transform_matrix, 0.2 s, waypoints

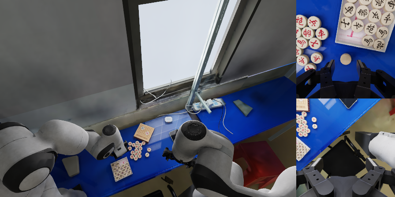R 123 -192 343, 0 1 -100, -38 -93 -1, 85. L 283 138 50, 0 0 -100, -55 84 0, 45. Camera -78 -62 1077, 62 0 -78, -3 -100 -2
right matrix: 0.925 -0.380 0.001 0.123 -0.380 -0.925 0.011 -0.192 -0.003 -0.011 -1.000 0.343; gripper: 0.085
left matrix: -0.836 -0.549 0.001 0.283 -0.549 0.836 0.003 0.138 -0.003 0.002 -1.000 0.050; gripper: 0.045

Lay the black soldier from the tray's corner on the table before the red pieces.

right matrix: 0.925 -0.380 0.001 0.123 -0.380 -0.925 0.011 -0.192 -0.003 -0.010 -1.000 0.343
left matrix: -0.836 -0.549 0.001 0.283 -0.549 0.836 0.004 0.138 -0.002 0.003 -1.000 0.050; gripper: 0.044
